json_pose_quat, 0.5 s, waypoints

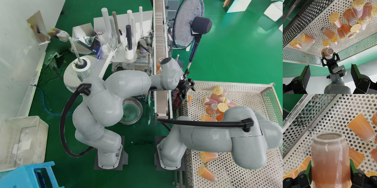R 103 -617 41, 19 42 -89, 65 -73 -20, 72. L 294 -345 256, -24 -57 -78, 77 -61 21, 87. Camera -162 -27 1178, 45 1 -89, 1 -100 -1
{"right": {"position": [0.103, -0.617, 0.041], "rotation": [0.169, -0.916, -0.325, -0.166], "gripper": 0.072}, "left": {"position": [0.294, -0.345, 0.256], "rotation": [0.225, 0.864, 0.382, -0.240], "gripper": 0.087}}

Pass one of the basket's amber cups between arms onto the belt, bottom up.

{"right": {"position": [0.164, -0.578, 0.103], "rotation": [0.173, -0.872, -0.399, -0.224], "gripper": 0.040}, "left": {"position": [0.293, -0.409, 0.248], "rotation": [0.224, 0.830, 0.416, -0.295]}}
